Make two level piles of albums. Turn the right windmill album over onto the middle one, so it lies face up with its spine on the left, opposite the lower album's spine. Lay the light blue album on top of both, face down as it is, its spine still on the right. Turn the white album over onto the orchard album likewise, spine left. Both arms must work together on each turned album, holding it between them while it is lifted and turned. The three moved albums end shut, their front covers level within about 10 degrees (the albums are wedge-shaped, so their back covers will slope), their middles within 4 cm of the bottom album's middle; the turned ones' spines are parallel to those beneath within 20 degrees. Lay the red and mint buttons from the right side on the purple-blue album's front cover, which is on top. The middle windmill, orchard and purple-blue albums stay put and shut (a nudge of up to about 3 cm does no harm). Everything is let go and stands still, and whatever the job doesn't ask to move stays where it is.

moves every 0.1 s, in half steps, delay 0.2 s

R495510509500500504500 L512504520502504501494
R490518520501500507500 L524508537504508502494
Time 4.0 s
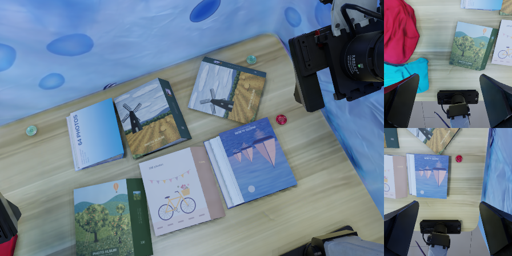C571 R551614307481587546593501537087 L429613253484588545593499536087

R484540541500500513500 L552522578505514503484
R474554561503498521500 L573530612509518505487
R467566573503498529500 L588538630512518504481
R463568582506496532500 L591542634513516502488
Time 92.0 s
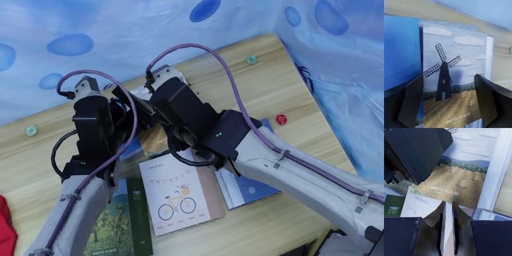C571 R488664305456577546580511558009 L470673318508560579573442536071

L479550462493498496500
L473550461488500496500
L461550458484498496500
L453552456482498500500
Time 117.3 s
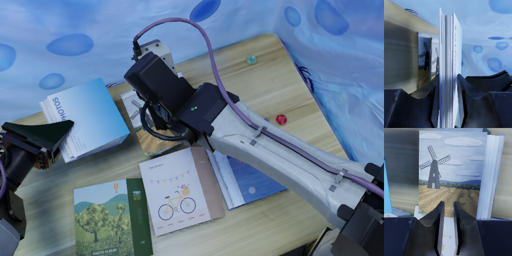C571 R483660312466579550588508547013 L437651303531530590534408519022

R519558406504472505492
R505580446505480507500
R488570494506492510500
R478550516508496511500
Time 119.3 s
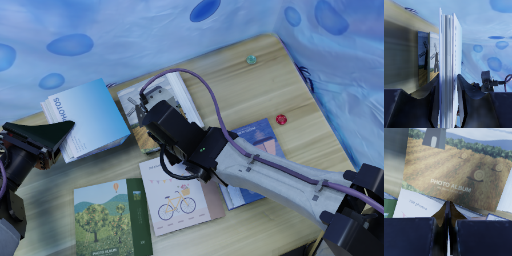C571 R486678300459580544579507561000 L437652303532530590533408519022

R519416516
R517446511
R513476500
R509486496
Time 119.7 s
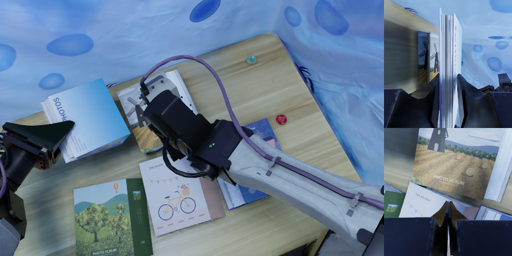C571 R487667302458578546580508560000 L437652303532530590533408519022

R503482499
R502480501
R499478502
R498482504
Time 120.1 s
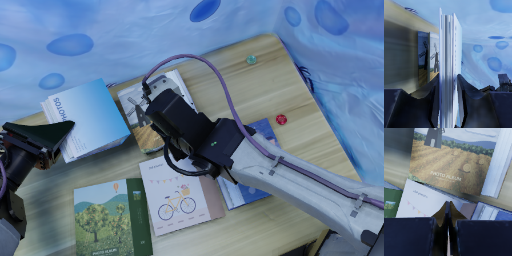C571 R488667301460580544580507560000 L437652303532530590533408519022

R499486502
R501492503
R499496502
hold
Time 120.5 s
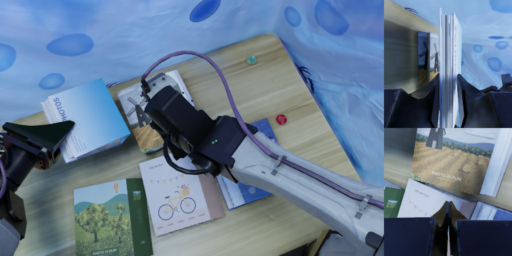C571 R488665301459580545579507560000 L437652303532530590533408519022

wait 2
R508490520504502502514 L520492510
R516482539505504503506 L540484518
R540462581509508505508 L568480530500502500490
R555448611514510507500 L584478538502502501490
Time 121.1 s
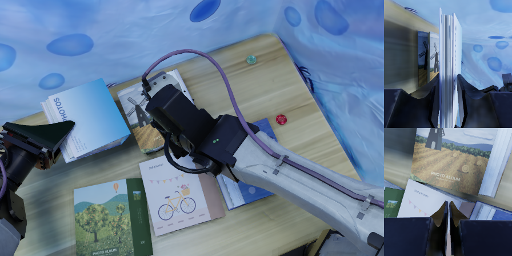C571 R489664303459579546580507559009 L439652304533530589533408519022

R576444624515510505511 L590478544502500501490
R587452621514508503507 L590480548
R596468607512508499512 L586484551504494502490
R605486598509506496508 L581488553505494503490
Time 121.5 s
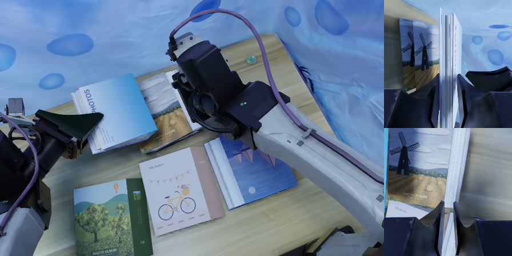C571 R500656321461574555585507552014 L454652308539531586534408518022

R608522591503508495512 L566500552504492502490
R608550591498508495508 L552512551504490502490
R595580600500506496510 L530520547505488503490
R580598612503506499506 L515518541508488502490
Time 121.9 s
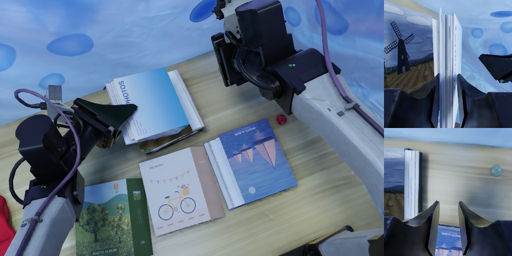C571 R523651340468571563591503542031 L472655314543533584535408518022

R564606620511504501509 L500516536511488501490
R557608626516502504506 L494520529511488501490
R531614610521500504511 L494520521510490503490
R510624595522498505508 L496520516508492502490
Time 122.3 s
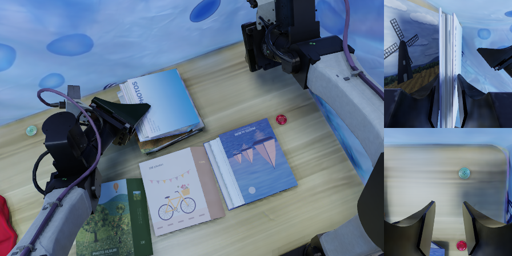C571 R539666356474572564593503536042 L474662317542533585535408519022

R490604560518494505507 L497514514508492502490
R485592529512494504500 L497512514508492502490
R487564509507494504500 L496508512503492508514
R487546503505496503500 L497502510498494513507
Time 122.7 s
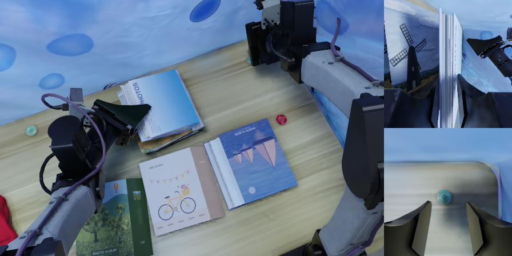C571 R542680366473567569594501535051 L474665318541531586534408517022

R489542499 L496506507494494526519
R490546493 L493508505488494537511
R491550491 L486502506484494544519
R493552487494496499500 L478486507486494549511
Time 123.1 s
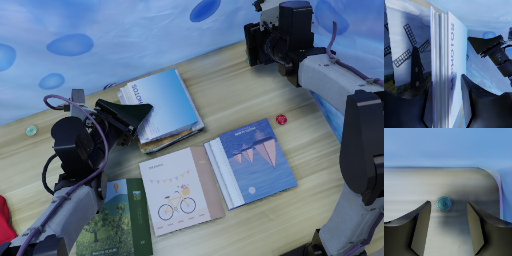C571 R541679368472563572593500536051 L475669317539536585540411520041

R495548488494498499500 L467480499489494544509
R496532491 L457488487489492539500
R496510498 L447486477493492528500
R495496504 L438480473496494521500
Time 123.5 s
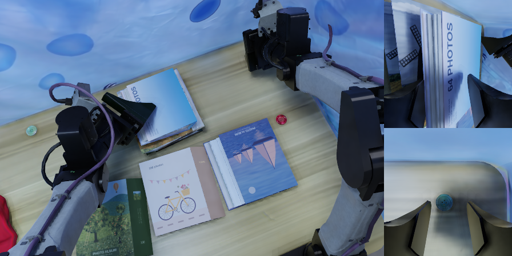C571 R541685367472565570593501536051 L474669317534546582553419523052

R496494503 L438470464497494514500
R497498501 L442464455499494511500
L450448427498498508500
L449436402497500505500
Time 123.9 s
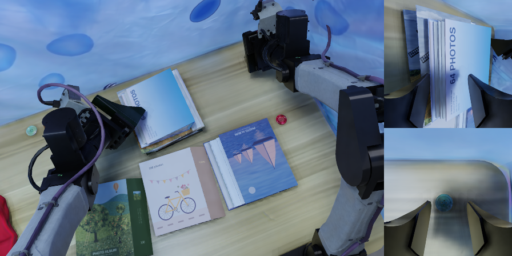C571 R541686367472565571593501536051 L465668314528550582559424526053

L445430384497500505500
L447430374495502504500
L464444372492504503500
L477458369488506501500
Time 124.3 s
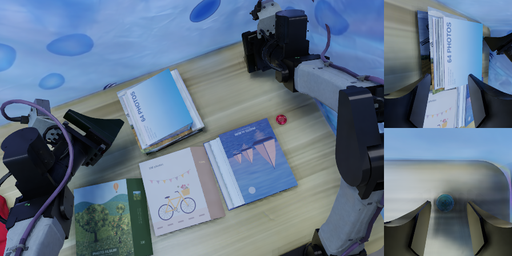C571 R541686367472565571593501536051 L457657302525547584560424525053

L493480391485506499500
L503494414486506497500
L511508443486506497500
L510514458486504497500
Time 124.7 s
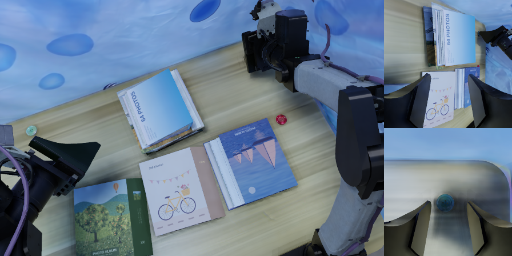C571 R541686367472565571593501536051 L451646286525546585562425523053

L508512471489502499500
L504508475491500500500
L502504479494498499500
L502504479494498499500
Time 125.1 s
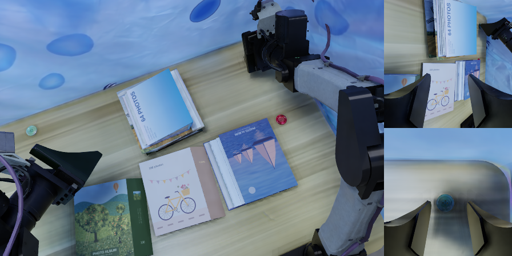C571 R541686367472565571593501536051 L452647284527549583561425524053

L502502483
L501504489
L501504494
L499504497
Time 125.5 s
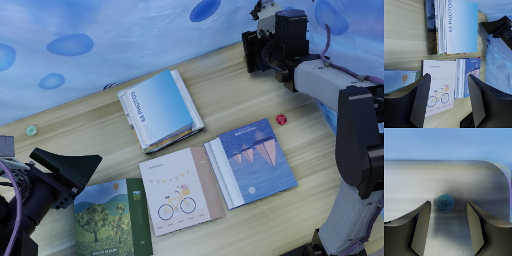C571 R541686367472565571593501536051 L453647282527550582561425525053

hold
hold
hold
hold
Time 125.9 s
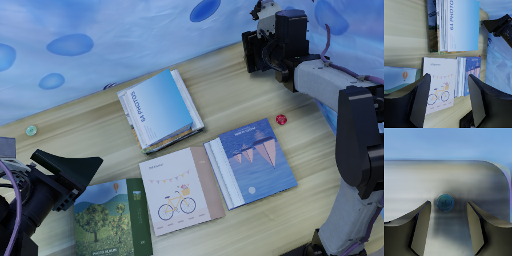C571 R541686367472565571593501536051 L453648281527551582560425527053

R493508501
R486516502
R487522503
R492522503
R499518506502502501495
R503512508504504502495
R505518503504504502494
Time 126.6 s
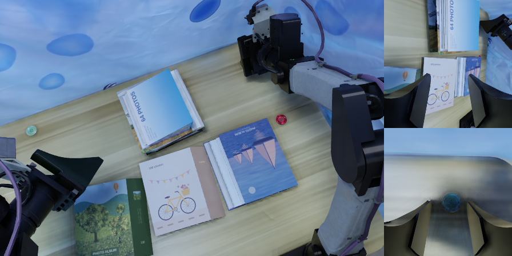C571 R538689366471566569593501538050 L453648281527551582560425527053

R506522496
R507530490501504503492
R509536482499504502494
R510538480497504501487
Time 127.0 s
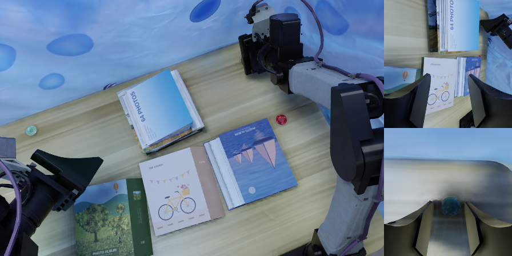C571 R538689367470564571593501538042 L453648281527551582560425527053

R509540478495502502490
R510542476491502500484
R511542474491502500490
R508540475489502499487
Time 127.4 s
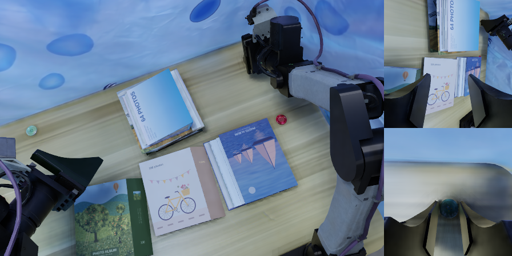C571 R538689368470562573593501538028 L453648281527551582561425527053

R508538475489502499487
R507528481489502499487
R505518489490502497490
R506500492490502497490
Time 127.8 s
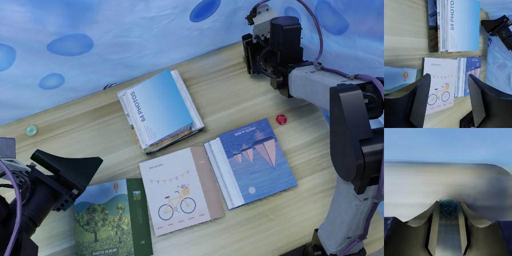C571 R538689368470561573593501538026 L453648281527551582561425527053

R507486495490502497490
R506466496492504498490
R506446496
R507446499
R506450501
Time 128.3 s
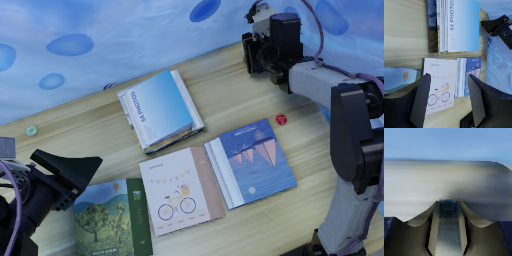C571 R538689367470566569593502538026 L453648281527551582561425526053

R505452503506502501490
R506454505509504500490
R505452507509504500490
R504450509511504501490
